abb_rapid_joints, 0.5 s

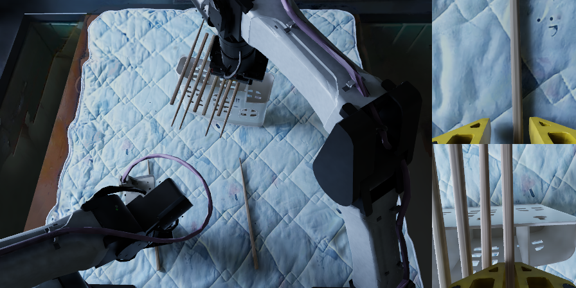R joints 33 128 127 -79 12 47, 412 -33 158, 26 -7 -96, -27 -96 0, 5. L joints -50 70 26 -38 -13 -60, 144 146 14, 27 4 -96, 18 -98 0, 27. Camera -1 0 698, 44 2 -90, 1 -100 -2
T_ROB_R: MoveAbsJ [32.9,127.9,127.0,-78.8,11.8,47.5], vmax, fine, tool0;
T_ROB_R: g_MoveTo 5.4;
T_ROB_L: MoveAbsJ [-50.1,69.8,26.1,-38.2,-13.4,-59.7], vmax, fine, tool0;
T_ROB_L: g_MoveTo 26.7;

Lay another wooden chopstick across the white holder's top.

T_ROB_R: MoveAbsJ [33.2,127.5,127.4,-78.8,13.4,48.0], vmax, fine, tool0;
T_ROB_R: g_MoveTo 2.9;
T_ROB_L: MoveAbsJ [-50.7,72.5,27.6,-37.5,-15.6,-60.8], vmax, fine, tool0;
T_ROB_L: g_MoveTo 28.1;
